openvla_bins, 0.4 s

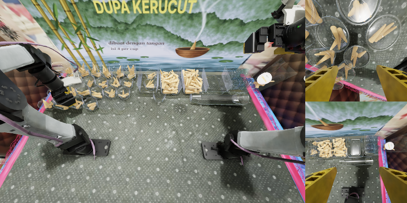R 374 -173 382, 4 2 100, 100 3 -4, 94. L -416 -22 568, 2 53 85, 61 66 -43, 84. Camera 557, -1 -52 -85

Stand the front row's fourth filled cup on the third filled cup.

128 128 128 128 128 128 255 129 134 138 128 128 128 228
